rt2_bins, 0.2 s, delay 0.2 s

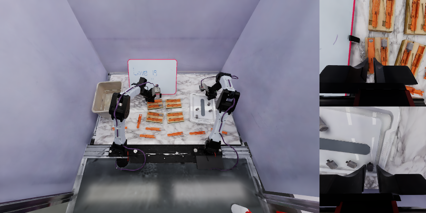R 442 -390 40, -1 38 -93, 100 1 -1, 35. L 414 88 46, 7 -70 -71, -99 -13 2, 18. Camera -169 40 957, 49 0 -87, -1 -100 0

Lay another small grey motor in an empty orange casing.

0 128 128 127 128 128 128 150 128 128 128 128 128 128 255
